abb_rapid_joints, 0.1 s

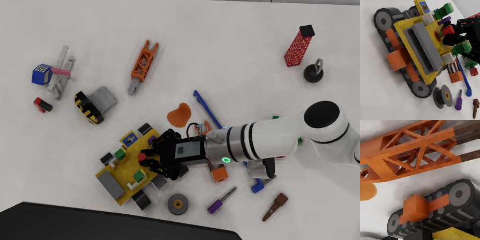R joints 36 97 32 58 -40 38 72, 303 18 68, 8 82 -57, -100 9 0, 13. L joints 6 -90 -15 -89 149 16 -52, 161 31 53, 40 -75 -52, -11 -61 79, 0. Camera 97 -34 756, 38 -2 -93, -4 -100 0
T_ROB_R: MoveAbsJ [35.6,96.6,32.4,58.5,-39.6,37.9,71.7], vmax, fine, tool0;
T_ROB_R: g_MoveTo 13.0;
T_ROB_L: MoveAbsJ [5.9,-90.4,-15.5,-89.0,149.2,15.7,-51.7], vmax, fine, tool0;
T_ROB_L: g_MoveTo 0.0;

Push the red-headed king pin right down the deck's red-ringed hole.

T_ROB_R: g_MoveTo 25.5;
